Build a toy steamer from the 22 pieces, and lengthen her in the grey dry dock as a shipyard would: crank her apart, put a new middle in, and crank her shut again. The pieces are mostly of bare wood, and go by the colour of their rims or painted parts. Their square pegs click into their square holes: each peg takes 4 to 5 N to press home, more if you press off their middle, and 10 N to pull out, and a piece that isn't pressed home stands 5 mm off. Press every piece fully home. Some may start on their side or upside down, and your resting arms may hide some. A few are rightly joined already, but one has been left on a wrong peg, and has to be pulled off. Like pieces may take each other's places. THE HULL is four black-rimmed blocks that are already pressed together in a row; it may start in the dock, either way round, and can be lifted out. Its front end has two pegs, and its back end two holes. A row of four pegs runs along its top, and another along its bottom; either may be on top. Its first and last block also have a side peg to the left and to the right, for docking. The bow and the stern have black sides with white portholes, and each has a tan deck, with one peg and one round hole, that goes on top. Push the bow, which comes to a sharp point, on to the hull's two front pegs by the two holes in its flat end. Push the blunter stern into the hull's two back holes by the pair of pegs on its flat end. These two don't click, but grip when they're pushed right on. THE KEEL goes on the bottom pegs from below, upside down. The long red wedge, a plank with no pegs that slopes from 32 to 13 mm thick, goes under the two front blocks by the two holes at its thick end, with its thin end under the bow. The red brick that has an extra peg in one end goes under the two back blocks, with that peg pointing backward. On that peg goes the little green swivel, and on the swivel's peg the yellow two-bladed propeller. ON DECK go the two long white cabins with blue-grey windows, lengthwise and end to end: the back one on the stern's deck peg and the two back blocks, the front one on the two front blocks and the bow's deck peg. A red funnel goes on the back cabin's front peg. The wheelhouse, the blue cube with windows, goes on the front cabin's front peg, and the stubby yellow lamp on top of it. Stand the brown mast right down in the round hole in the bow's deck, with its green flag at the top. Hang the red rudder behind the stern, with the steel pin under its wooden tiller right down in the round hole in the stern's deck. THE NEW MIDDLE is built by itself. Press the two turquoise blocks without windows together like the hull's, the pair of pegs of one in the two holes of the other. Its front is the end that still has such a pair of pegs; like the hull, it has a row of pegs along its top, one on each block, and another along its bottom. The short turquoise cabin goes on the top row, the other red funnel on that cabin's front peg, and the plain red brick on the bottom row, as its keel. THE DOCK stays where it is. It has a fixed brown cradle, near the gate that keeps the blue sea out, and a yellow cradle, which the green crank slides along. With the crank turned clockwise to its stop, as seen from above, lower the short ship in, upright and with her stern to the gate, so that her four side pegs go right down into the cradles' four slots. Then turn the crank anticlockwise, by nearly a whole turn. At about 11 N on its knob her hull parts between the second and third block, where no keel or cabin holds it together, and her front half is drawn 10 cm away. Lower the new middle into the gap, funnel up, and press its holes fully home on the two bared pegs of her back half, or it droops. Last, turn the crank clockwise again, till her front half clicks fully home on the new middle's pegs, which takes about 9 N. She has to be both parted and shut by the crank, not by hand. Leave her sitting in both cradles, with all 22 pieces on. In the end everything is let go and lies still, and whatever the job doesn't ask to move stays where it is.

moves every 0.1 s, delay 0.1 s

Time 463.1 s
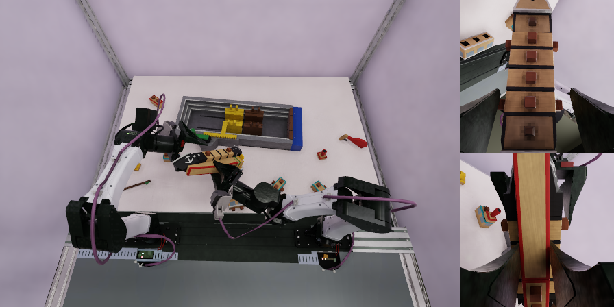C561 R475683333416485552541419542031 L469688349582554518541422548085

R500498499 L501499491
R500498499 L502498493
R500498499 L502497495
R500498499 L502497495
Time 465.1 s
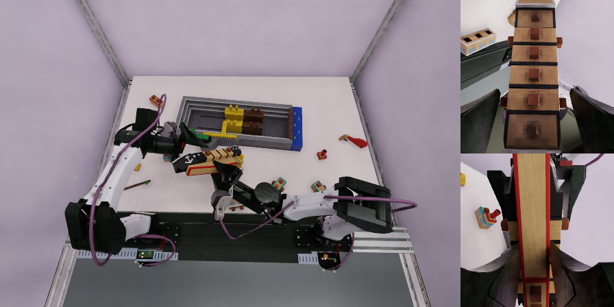C561 R475682333416484552541419542031 L469687348582554518542421545085

L502502499500501497500
L502503499500501497500
L502503499499501497500
L502503498499501497500
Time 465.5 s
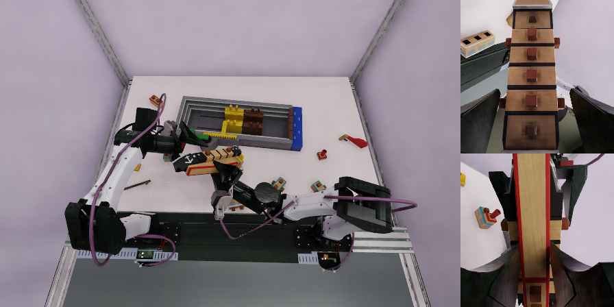C561 R475682333416484552541419542031 L470687348583553518542421544085

L502503498498501497500
L502503497498501497500
L502503497498501497500
L502503497498501497500
L502503497498501497500
L502503497498501497500
L501503498498501498500
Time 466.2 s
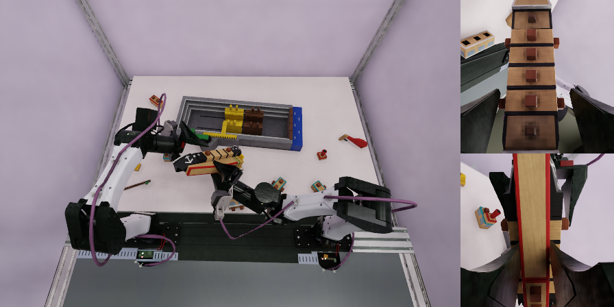C561 R475682333416484552541419542031 L470687348583553518541420544085

L501502499
hold
hold
hold
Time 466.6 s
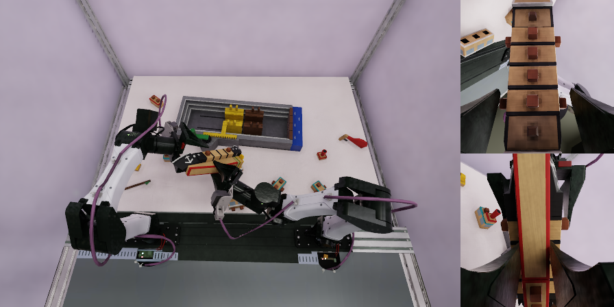C561 R475682333416484552541419542031 L470687348584552517541420544085

L507506502
L515511504
L520515505
L518515508
L514513512501496501500
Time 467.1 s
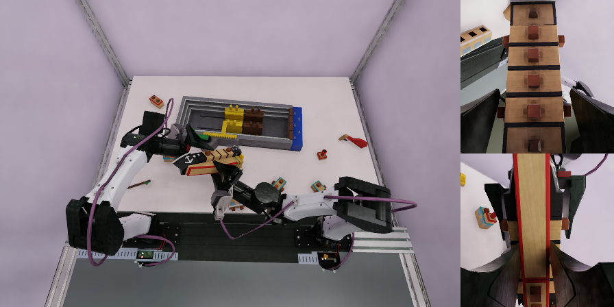C561 R475682333416484552541419542031 L475689346585550513541420543085

L510511513500496502500
L508511513501495502500
L506511513500495503500
L506512512501495503500
